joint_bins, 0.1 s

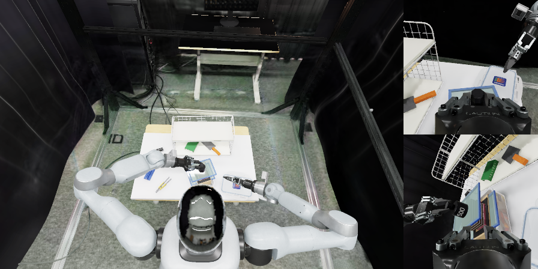R joints -10 12 -60 105 117 -14 -26, 413 -143 156, 42 83 -38, 19 -48 -85, 25. L joints -26 -39 83 -96 -67 -1 28, 477 -2 184, 15 -85 -50, -99 -17 0, 26. Camera -140 5 1406, 57 0 -82, 1 -100 1

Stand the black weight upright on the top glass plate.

128 128 128 128 128 128 128 63 128 128 128 128 128 128 127 108
